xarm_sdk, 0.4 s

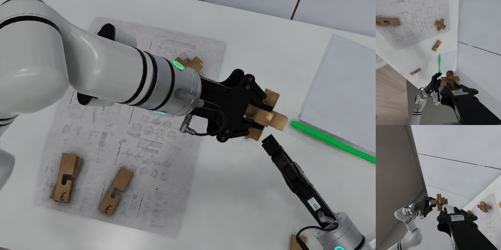R 361 -89 258, 58 78 24, 42 -4 -91, 29. L 376 -54 335, 21 -67 -71, 89 -18 43, 19. Camera 157 -17 949, 28 7 -96, 26 -97 0
right.set_servo_cartesian([361.0, -89.0, 257.7, -75.2, -20.4, -42.0])
right.set_gripper_position(403)
left.set_servo_cartesian([376.0, -53.6, 335.3, 149.0, 33.7, 60.2])
left.set_gripper_position(261)

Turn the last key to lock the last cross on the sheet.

right.set_servo_cartesian([373.5, -70.9, 271.4, -76.3, -21.5, -41.5])
right.set_gripper_position(405)
left.set_servo_cartesian([378.0, -35.2, 320.7, 149.5, 34.0, 54.6])
left.set_gripper_position(0)
